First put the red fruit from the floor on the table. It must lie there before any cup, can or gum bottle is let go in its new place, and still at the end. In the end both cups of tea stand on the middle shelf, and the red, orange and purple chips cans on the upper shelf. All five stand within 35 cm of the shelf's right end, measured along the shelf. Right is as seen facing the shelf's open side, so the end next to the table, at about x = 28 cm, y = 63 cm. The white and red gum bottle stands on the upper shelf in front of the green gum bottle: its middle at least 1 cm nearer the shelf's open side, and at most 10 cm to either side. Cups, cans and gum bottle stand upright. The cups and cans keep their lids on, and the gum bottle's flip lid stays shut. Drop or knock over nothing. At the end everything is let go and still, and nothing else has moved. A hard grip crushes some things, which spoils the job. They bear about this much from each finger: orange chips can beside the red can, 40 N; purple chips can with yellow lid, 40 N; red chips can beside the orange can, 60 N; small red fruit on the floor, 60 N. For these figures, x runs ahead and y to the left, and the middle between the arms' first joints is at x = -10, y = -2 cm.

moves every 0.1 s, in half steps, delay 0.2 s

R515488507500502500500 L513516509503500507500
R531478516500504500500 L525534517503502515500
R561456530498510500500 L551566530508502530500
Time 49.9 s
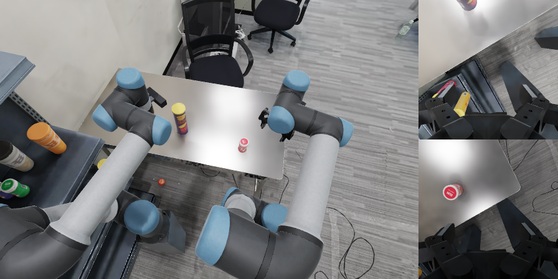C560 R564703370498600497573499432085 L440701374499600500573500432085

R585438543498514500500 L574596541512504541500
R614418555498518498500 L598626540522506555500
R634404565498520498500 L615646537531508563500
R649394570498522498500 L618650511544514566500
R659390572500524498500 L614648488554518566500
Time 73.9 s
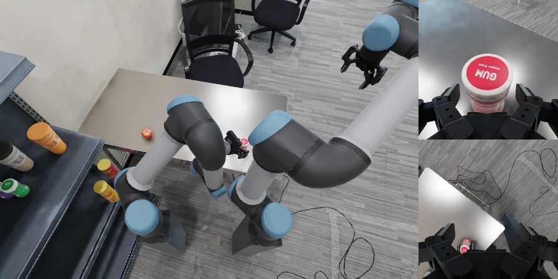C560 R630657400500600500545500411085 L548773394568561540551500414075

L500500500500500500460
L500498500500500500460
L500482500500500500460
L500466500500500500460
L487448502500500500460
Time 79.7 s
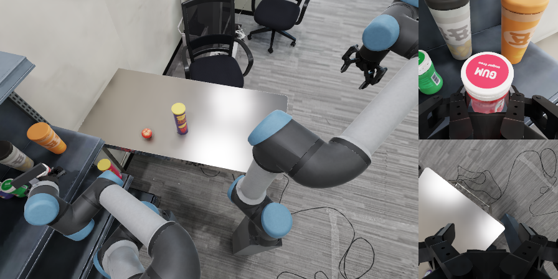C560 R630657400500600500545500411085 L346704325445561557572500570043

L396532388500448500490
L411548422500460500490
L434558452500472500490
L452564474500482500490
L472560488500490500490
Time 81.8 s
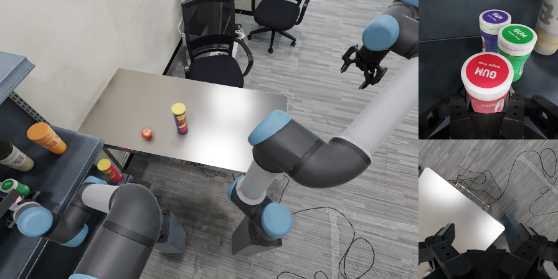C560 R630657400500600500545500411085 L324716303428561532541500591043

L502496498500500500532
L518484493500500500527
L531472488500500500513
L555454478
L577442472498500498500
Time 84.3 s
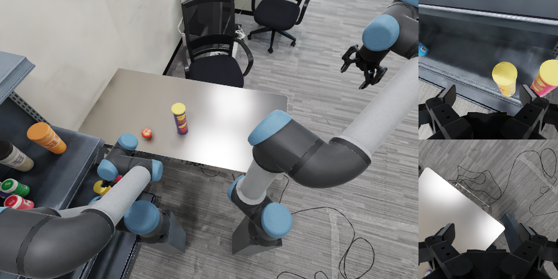C560 R630657400500600500545500411085 L376762345438574474483520597085

L470658517511482547500
L468638506511488539500
L475598501509492526500
L482564499505496515500
L490536500502498509500
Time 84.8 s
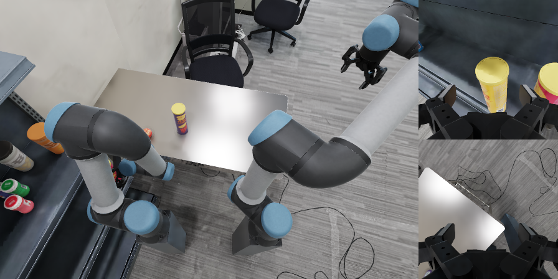C560 R630657400500600500545500411085 L372786349424558470469509595085

L496518501
L498508502
L500504500
hold
hold
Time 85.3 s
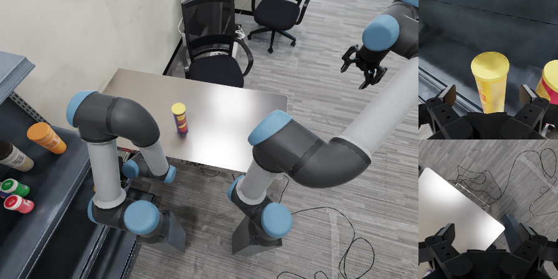C560 R630657400500600500545500411085 L371790349422555470468507594085

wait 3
L490518498501500504500
L480536496505498507500
L459564492506496511500
L441588487509496516500
L427588480508496514500
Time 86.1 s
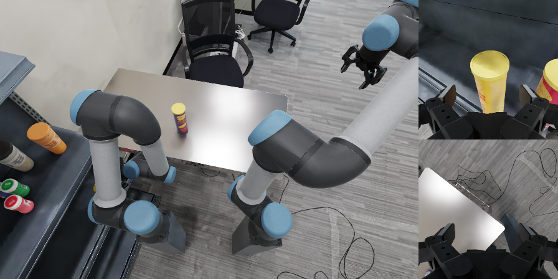C560 R630657400500600500545500411085 L370793348422554470467505594085

L419582474504498511500
L424566473503498507500
L430552474
L443540477
L453530481
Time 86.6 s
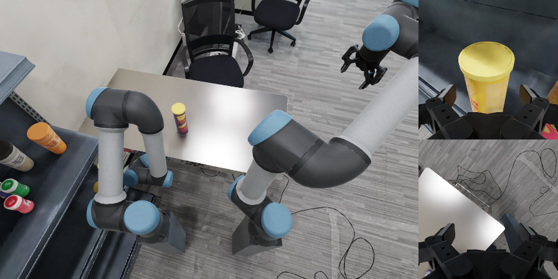C560 R630657400500600500545500411085 L359805346419551470466500594085

L468520486
L480512490
L489506494500500500460
L493502497500500500460
L496500497500500500460
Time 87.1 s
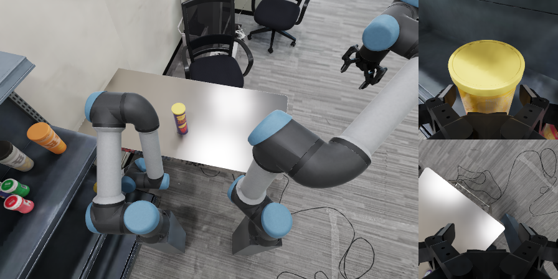C560 R630657400500600500545500411085 L354808344419550470466500594085

hold
L498498498500500500460
L500498500500500500460
L500484500500500500460
L500470500500500500460
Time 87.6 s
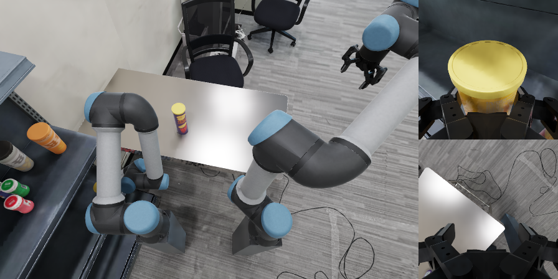C560 R630657400500600500545500411085 L353808343419550470466500594062

L505450497
L509436496
L509446496
L507460495
L505476497
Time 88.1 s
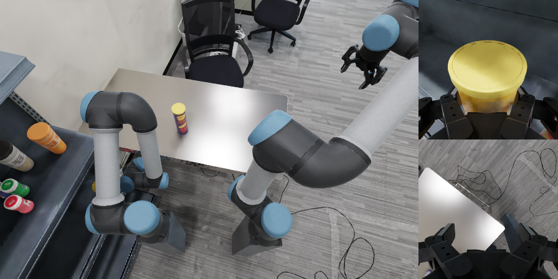C560 R630657400500600500545500411085 L353803343419550470466500594062

L504488499
L502494500
L502496500
hold
hold
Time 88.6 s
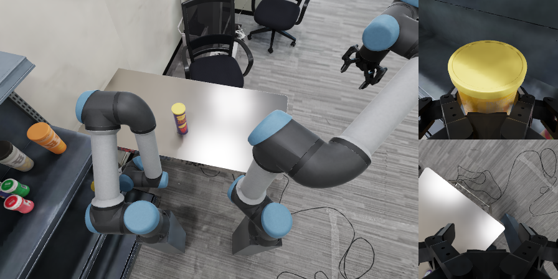C560 R630657400500600500545500411085 L354800343419550470466500594062

hold
hold
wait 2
L514482501500496500490
L527462499
L551424500500490500490
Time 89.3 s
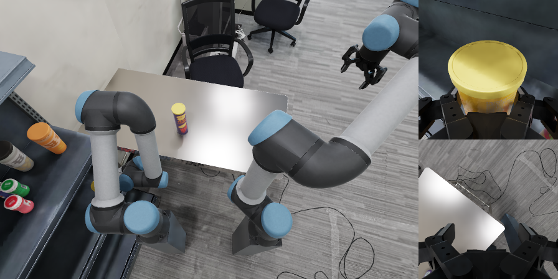C560 R630657400500600500545500411085 L354800343419550470466500594062

L572392498500488500490
L593358496500484500490
L605334492500482502490
L610314489500482502490
L611302485500484502490
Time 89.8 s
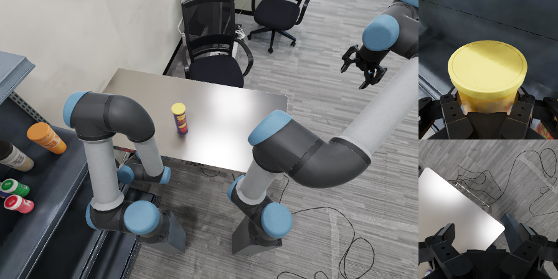C560 R630657400500600500545500411085 L364785343421551466460500592062

L599290483500486502490
L589282481500488500490
L567274478500492500490
L549268477500494500490
L530266471
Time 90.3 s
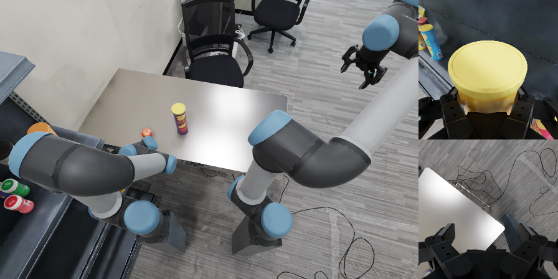C560 R630657400500600500545500411085 L378758342423550460454500589062

L517264467
L502264460500502500490
L493264454500506500490
L477268449500508500490
L468270445500512500490
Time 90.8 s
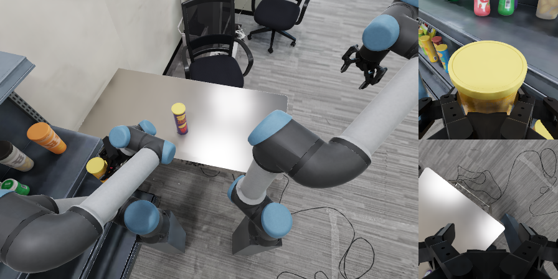C560 R630657400500600500545500411085 L383720337424550459452500588062

L447292447500514500490
L431310448500516500490
L395342451500522500490
L367364452500526500490
L342394453500530500490
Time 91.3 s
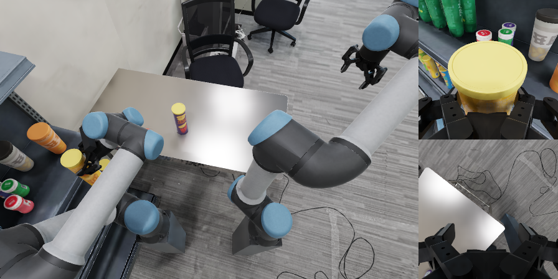C560 R630657400500600500545500411085 L377691330422550463458500591062

L328414452502534500490
L336438452502532500490
L348452452502530502490
L375474453499524504490
L395490455499522506490
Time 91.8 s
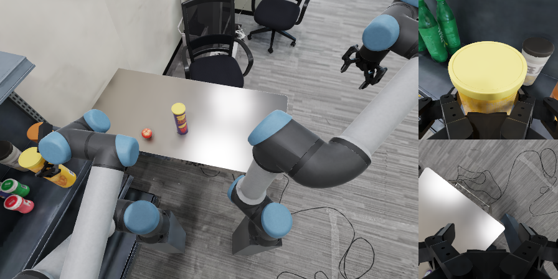C560 R630657400500600500545500411085 L355677324418552477473500596062

L418516460499518506490
L436538463499514504490
L457552471499510504490
L471560480500506502490
L484558487
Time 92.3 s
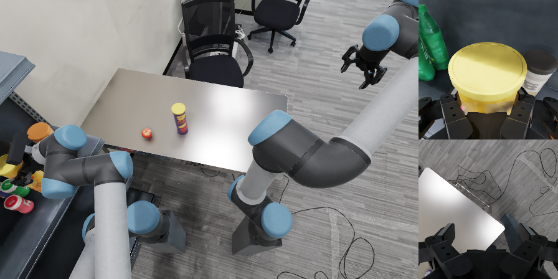C560 R630657400500600500545500411085 L339679318415551487484500599062

L491552492
L495538495
L498524498
L498514498
L498506498
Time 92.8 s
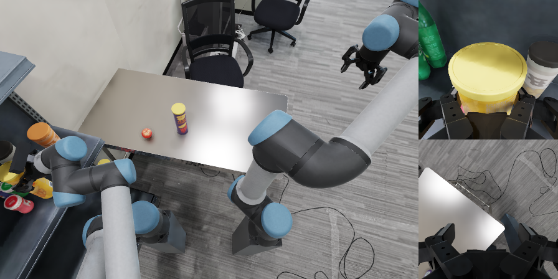C560 R630657400500600500545500411085 L337686317414550488486500599062

hold
hold
hold
hold
hold
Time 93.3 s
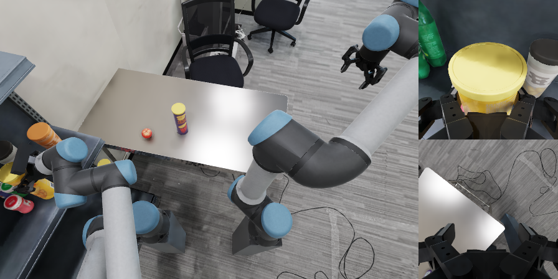C560 R630657400500600500545500411085 L337687317414550488486500599062

hold
L502500502500500500523
L502500502500500500523
L504500503500500500523
L504498503500500500523
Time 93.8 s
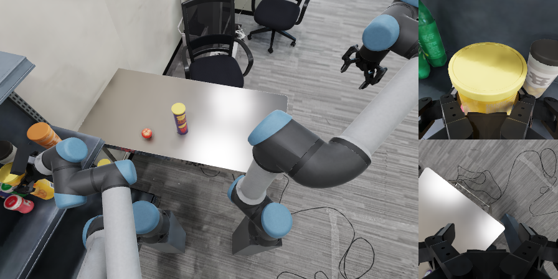C560 R630657400500600500545500411085 L337687316414550488486500599062

L510492502500500500521
L516486503500500502506
L526480503
L536474505
L542470506
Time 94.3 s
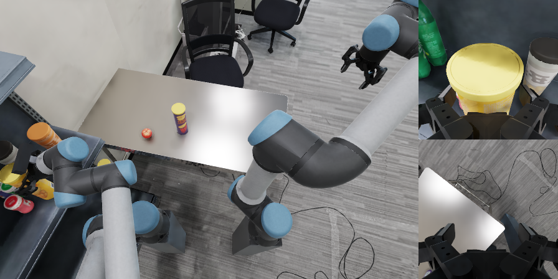C560 R630657400500600500545500411085 L338687317415551487486501599085

L548464505
L551468510
L554474515500500498500
L556490537501502496500
L560504561501504494500
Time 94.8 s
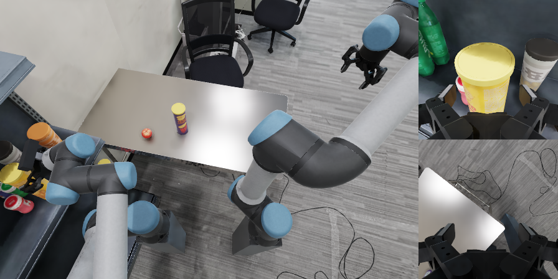C560 R630657400500600500545500411085 L346683318414550487486501599085

L551522602501508494500
L543538637501514496500
L526548660500518498500
L513556674502522500500
L500554659502522502500
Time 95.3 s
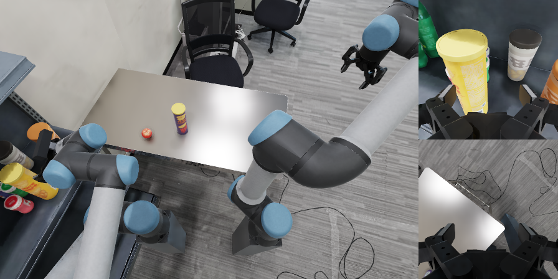C560 R630657400500600500545500411085 L353685332415552491490501599085

L491550641501522504500
L489536598501516504500
L492524562499510504500
L494514531
L497506516
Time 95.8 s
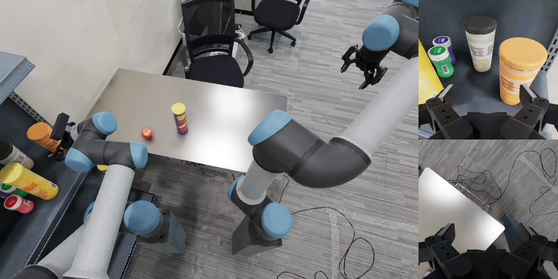C560 R630657400500600500545500411085 L353693353414551500500500600085

L499502506
hold
hold
hold
hold
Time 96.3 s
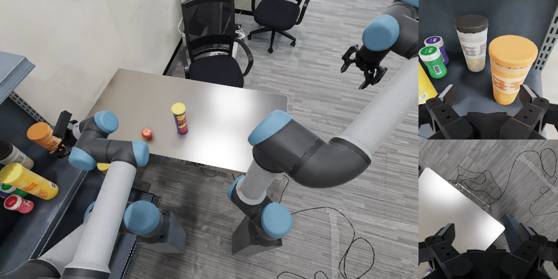C560 R630657400500600500545500411085 L352693355414551501501500600085

L489508512500502500500
L481514525500504500500
L465526544502506502500
L452536558501510504500
L438542557501510504500
L428546553501508504500
L426546536501506504500
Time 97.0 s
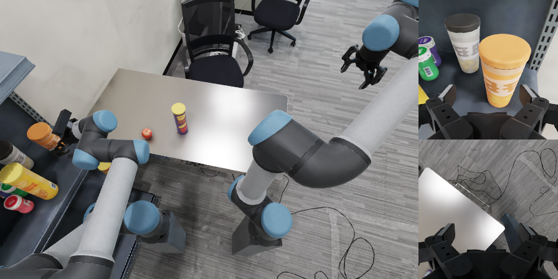C560 R630657400500600500545500411085 L349696359414550503503500600085

L424544524
L432538513
L440534507
L451528503
L459524502
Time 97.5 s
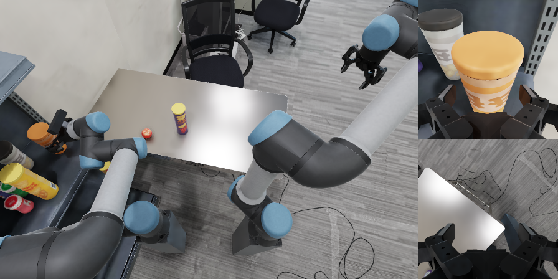C560 R630657400500600500545500411085 L337703365413548506507500600085

L471516501
L482510500
L490506500500500498460
L496502501500500498460
L498500502500500498460
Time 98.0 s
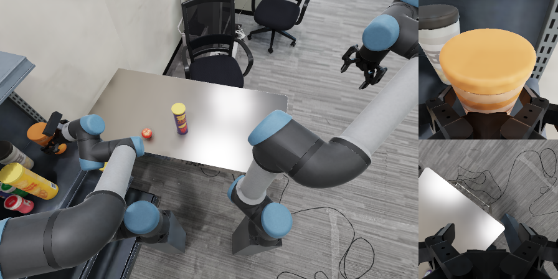C560 R630657400500600500545500411085 L333706365412548506507500600085

hold
L500496502500500500460
L500496502500500500460
L502482502500500500460
L502468502500500500460
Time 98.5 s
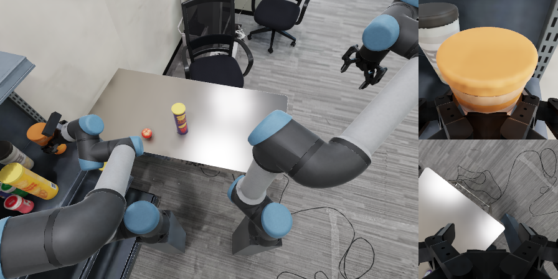C560 R630657400500600500545500411085 L332706365413549506507500600068

L506450501
L508436500
L508446500
L506460499
L504474499
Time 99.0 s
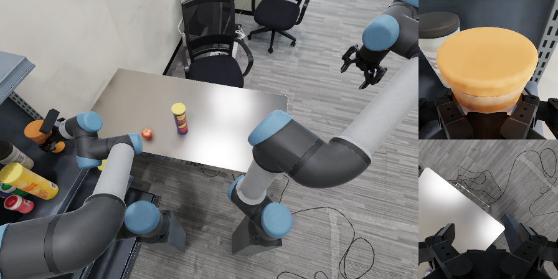C560 R630657400500600500545500411085 L333701365413549505507501600068

L504486501
L502490500
L502494500
L500494500
hold
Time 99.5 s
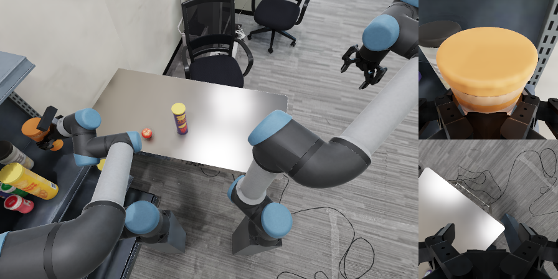C560 R630657400500600500545500411085 L333698365413549505507501600068

hold
hold
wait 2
L514502501500496500490
L529500499500492500490
L555500499500488500490
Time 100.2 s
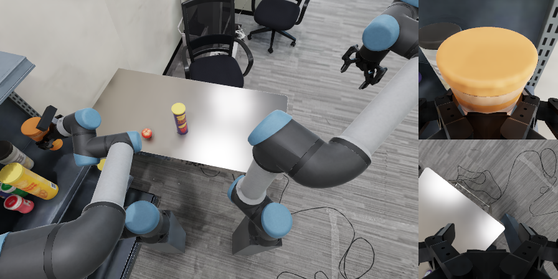C560 R630657400500600500545500411085 L333697365413549506506500600068

L578498497500484500490
L603496494500480500490
L622494489500478502490
L645494477500474502490
L663494469500472502490
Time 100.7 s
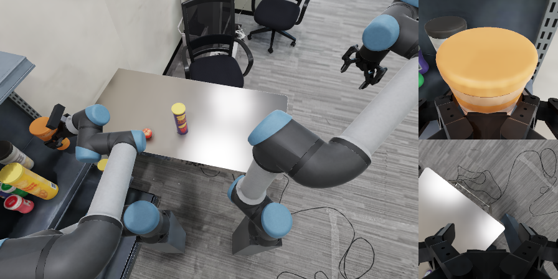C560 R630657400500600500545500411085 L344697366413549499499500600068

L679502458500470502490
L691510450500468502490
L675528447499468504490
L655546449499470504490
L621586452499472504490
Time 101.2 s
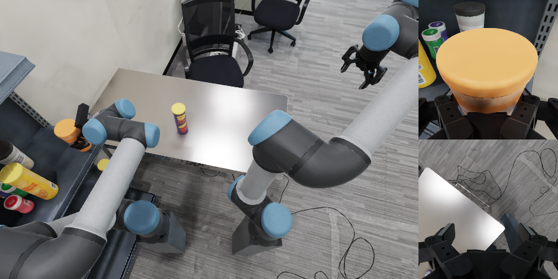C560 R630657400500600500545500411085 L369699362415550487485500599068

L596622460499474504490
L568664462497476504490
L550694463498478502490
L530714463498480502490
L514726462498482502490
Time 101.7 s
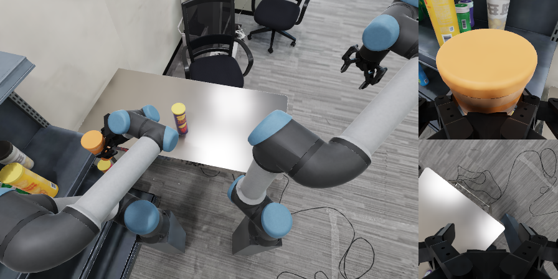C560 R630657400500600500545500411085 L385715357416549476472499596068

L494730458498484502490
L476730457498486502490
L450724454498488502490
L428718453498490500490
L403710453498494500490
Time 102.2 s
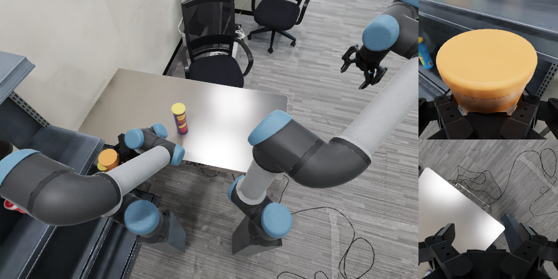C560 R630657400500600500545500411085 L386749353418549469464499593068

L385702451
L372692446498500502490
L362686443498504502490
L360678436498508502490
L358670432498510502490
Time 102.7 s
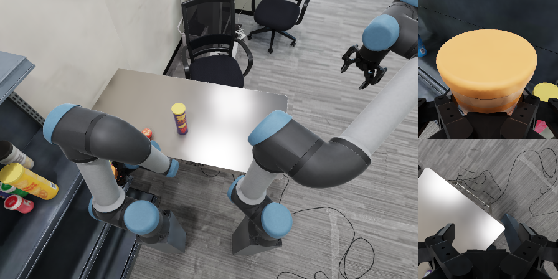C560 R630657400500600500545500411085 L371781348419549468463499593068

L366666435498514502490
L371664438498514502490
L393654451496514501490
L414646461498512502490
L439624468498508502490
